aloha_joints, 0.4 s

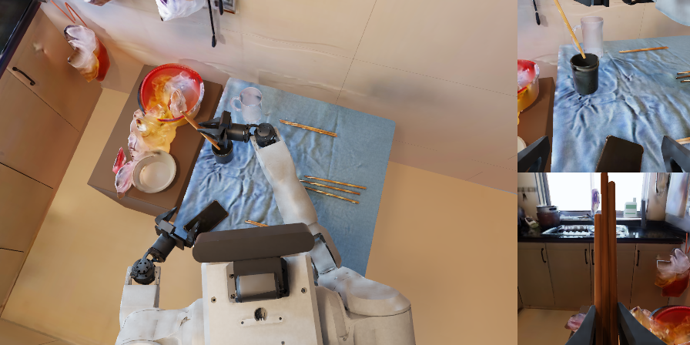R joints -15 2 17 84 -3 -8 59, 607 143 275, 23 97 2, 97 -23 1, 17. L joints -47 20 11 -130 14 8 31, 332 219 196, 78 -56 -28, -59 -81 0, 88. Camera 78 -6 1330, 32 -2 -95, -10 -99 -1
[-0.820, 0.351, 0.200, -2.271, 0.238, 0.139, 0.548, 0.98, -0.268, 0.034, 0.305, 1.468, -0.053, -0.137, 1.024, 0.19]

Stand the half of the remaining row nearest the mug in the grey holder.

[-0.815, 0.354, 0.200, -2.277, 0.234, 0.154, 0.544, 1.00, -0.254, -0.018, 0.348, 1.376, -0.099, -0.023, 0.987, 0.00]
